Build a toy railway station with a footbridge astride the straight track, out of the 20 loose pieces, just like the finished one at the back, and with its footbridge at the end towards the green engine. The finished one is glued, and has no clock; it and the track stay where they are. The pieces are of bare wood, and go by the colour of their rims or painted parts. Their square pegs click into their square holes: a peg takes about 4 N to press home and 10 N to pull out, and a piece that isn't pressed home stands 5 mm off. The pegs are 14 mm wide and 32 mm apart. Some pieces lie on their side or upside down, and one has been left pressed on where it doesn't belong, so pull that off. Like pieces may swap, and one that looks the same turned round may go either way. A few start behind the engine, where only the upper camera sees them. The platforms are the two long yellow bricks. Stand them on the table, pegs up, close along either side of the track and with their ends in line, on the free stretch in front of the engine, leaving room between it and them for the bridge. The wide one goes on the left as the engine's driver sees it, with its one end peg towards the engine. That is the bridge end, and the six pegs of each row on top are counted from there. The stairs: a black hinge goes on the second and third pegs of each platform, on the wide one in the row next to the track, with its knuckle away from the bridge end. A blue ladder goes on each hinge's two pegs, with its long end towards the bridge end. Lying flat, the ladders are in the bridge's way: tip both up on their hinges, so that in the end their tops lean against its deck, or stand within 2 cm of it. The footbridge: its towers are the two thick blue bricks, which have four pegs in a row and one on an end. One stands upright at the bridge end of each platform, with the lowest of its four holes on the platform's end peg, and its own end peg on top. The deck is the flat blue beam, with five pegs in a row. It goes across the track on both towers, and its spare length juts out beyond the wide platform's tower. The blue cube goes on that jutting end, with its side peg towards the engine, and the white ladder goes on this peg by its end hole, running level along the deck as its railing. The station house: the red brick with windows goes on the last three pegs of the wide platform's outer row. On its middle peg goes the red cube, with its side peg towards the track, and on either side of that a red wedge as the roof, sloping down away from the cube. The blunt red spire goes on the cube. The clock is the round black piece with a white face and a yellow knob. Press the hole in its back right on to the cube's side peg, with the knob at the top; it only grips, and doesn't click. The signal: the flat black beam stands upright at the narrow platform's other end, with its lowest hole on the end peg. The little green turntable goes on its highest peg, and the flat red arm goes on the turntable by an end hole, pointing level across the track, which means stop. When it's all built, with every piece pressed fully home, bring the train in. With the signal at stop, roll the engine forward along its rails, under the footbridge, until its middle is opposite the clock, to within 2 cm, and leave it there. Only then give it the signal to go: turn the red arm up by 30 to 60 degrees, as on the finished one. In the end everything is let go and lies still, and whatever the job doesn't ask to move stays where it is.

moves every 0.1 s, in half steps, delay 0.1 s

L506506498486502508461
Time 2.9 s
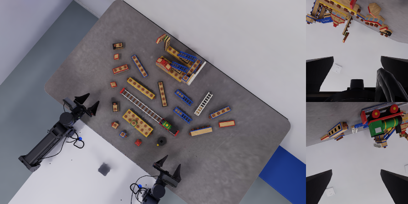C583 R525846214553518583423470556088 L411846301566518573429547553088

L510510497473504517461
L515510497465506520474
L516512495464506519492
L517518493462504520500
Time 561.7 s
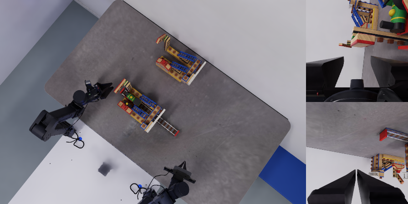C583 R539837212542556571411512543002 L439847316588512545499597477048

L503494488520512493500
L504498485519512496500
L504494485521512495500
L504496485521512495500
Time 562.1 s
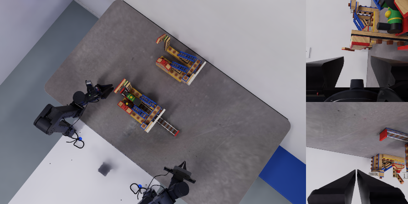C583 R539837212542556571411512543002 L440849315591507542499599484048

L504496485519512496500
L503490488515510497500
L501488492510506497500
L501490492506504498500
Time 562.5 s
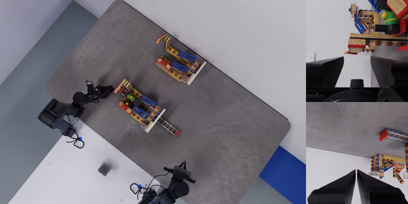C583 R539837212542556571411512543002 L440850314592504538500600491048

L501492494506504498500
L503492493506504498500
L503492493506504498500
L501494494
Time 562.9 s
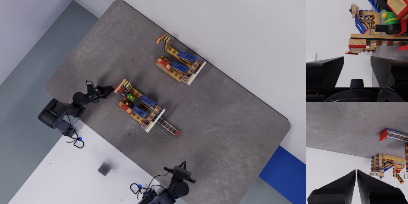C583 R539837212542556571411512543002 L440849314592503538500600493048

L502498496
L500498497
hold
hold
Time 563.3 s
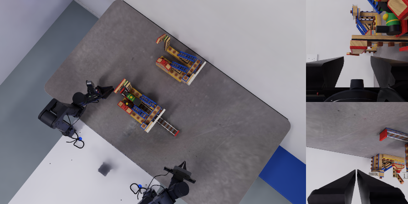C583 R539837212542556571411512543002 L440849313593502537500600494048

L518502504502502499500
L531502509504504499500
L535502511506504498500
L528502512506502498500
L517500507
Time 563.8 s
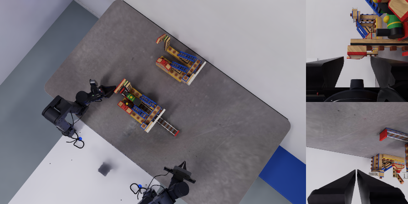C583 R539837212542556571411512543002 L445850314594501534501600496048

L513498508
L513500508
L514500509
L514502509
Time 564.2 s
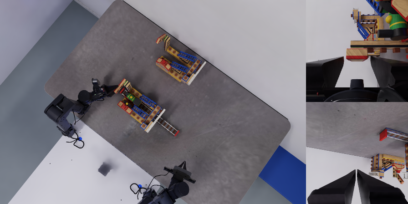C583 R539837212542556571411512543002 L448849315594499533502600498048

L516504508
L516504508
L510504507498498501460
L504504505498498501460
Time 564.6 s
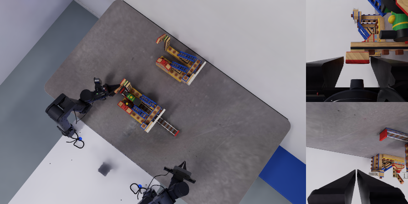C583 R539837212542556571411512543002 L451849316594499533502600498042

L501506504498498501465
L500504503498498501470
L500504503498498501470
L500504503498498501470
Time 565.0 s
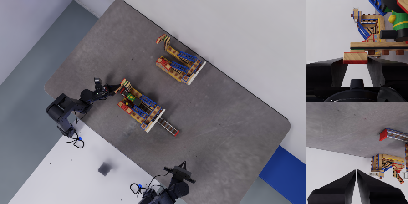C583 R539837212542556571411512543002 L451849316594499534502600498032

L500504503
L500504503
L500504503
L500504503
L500504503
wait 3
L500498500490500507490
L500494500481500514490
L501494502476500518490
L501494502474500519490
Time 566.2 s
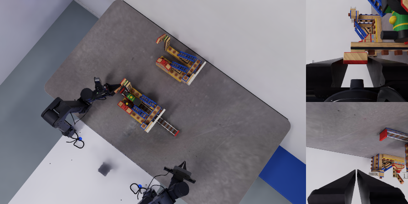C583 R539837212542556571411512543002 L451848316594507534496599491032

L501494502474500519490
L501494502474500519490
L501494502474500519490
L501494502474500519490
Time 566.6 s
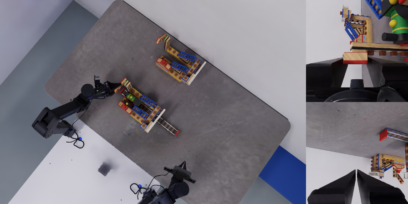C583 R539837212542556571411512543002 L451847316592523531484596476032

L501494502474500519490
L501494502474500519490
L500494500474500519490
L500496500474500519490
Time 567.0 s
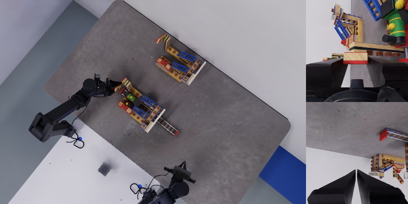C583 R539837212542556571411512543002 L451845317588539526473588461032

L500496500474500519490
L501496502474500519490
L501496502472500520490
L501496502471498518490
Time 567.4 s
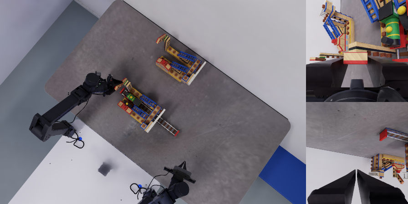C583 R539837212542556571411512543002 L451844317583553519462577448032

L500498500481498511490
L499500498491500504490
hold
hold
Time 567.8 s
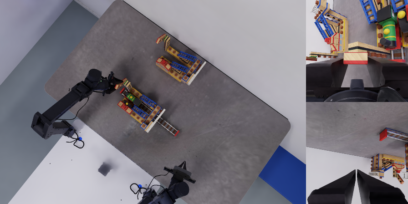C583 R539837212542556571411512543002 L451843317579560514457569442032

hold
hold
L499500498500500500526
L499500498500500500526
L500500500500500500522
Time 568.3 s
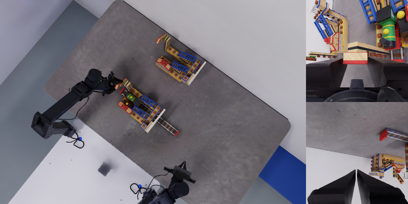C583 R539837212542556571411512543002 L451844317578561513457568441043

L504490502502500496505
L504490502
L504490502
L503492500
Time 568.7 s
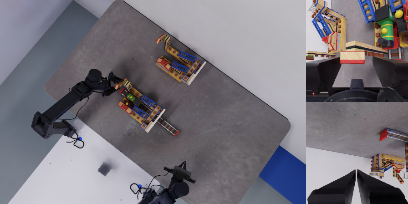C583 R539837212542556571411512543002 L451844317578561513457568440056

L500492500
L497492500
L483480493
L469468485
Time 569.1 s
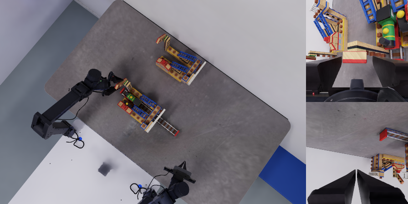C583 R539837212542556571411512543002 L450843317578561514458568440056

L447458482508496504500
L429454480513488508500
L419470484516480508500
L419490487514476509500
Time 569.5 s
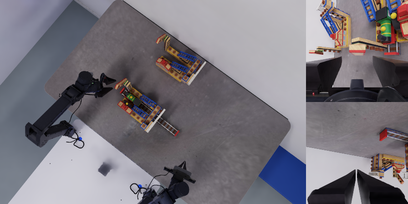C583 R539837212542556571411512543002 L440834314577560522460572443056

L434502491510478510500
L437510489506480505500
L434522484503480500500
L434526481500480500500
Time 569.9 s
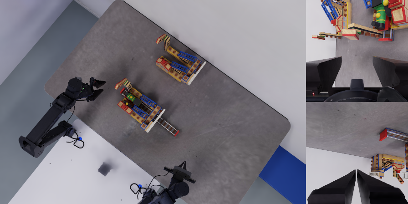C583 R539837212542556571411512543002 L428834311571561536466574442056

L444520484502482499500
L455518486502486499500
L463516490500488497500
L471512491499490498500
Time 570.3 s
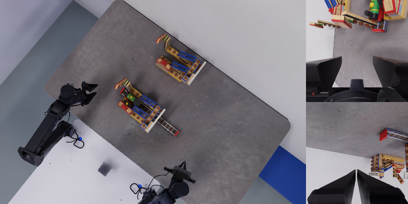C583 R539837212542556571411512543002 L418838308567559544473575440056

L483508493499494498500
L485506493500496500500
L485508493502496499500
L485508493502496499500
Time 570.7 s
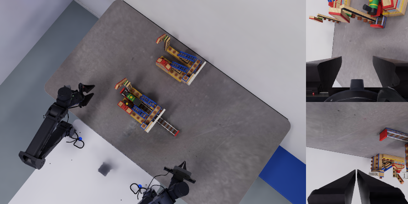C583 R539837212542556571411512543002 L414839308565559548476576439056

L485506493500496497500
L486504495500496497500
L488504494502496499500
L494504495
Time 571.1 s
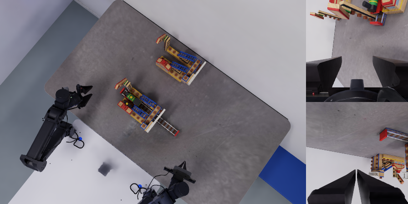C583 R539837212542556571411512543002 L411840307565557550479577439056

L498502497
hold
hold
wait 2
R500500500500500500540
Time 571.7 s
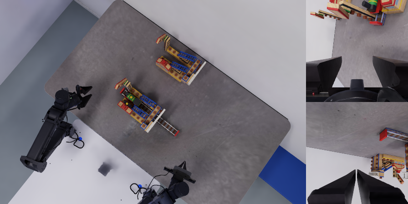C583 R539837212542556571411512543002 L411840306565557551480577439056

R500500500500500500540
R500500500500500500540
R500500500500500500521
R500500500500500500509
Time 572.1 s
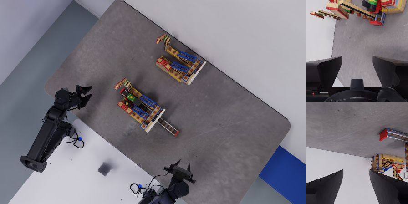C583 R539837212542556571411512543051 L411840306564557551480577439056

hold
hold
hold
hold
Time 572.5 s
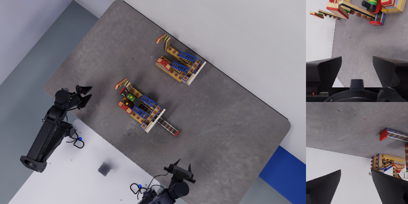C583 R539837212542556571411512543056 L411840306564557551480577439056

hold
hold
hold
hold
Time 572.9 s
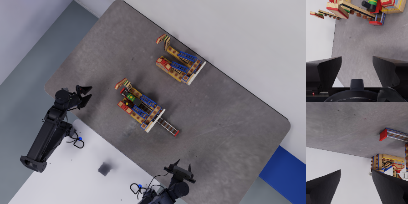C583 R539837212542556571411512543056 L411840306564557551480577439056

hold
hold
hold
hold
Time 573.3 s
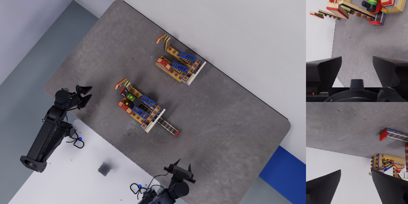C583 R539837212542556571411512543056 L411840306564557551480577439056

hold
hold
hold
hold
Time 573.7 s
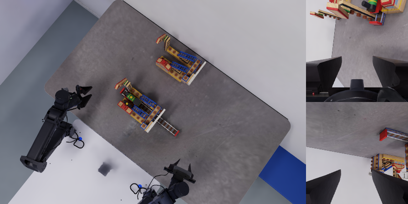C583 R539837212542556571411512543056 L411840306564557551480577439056

done
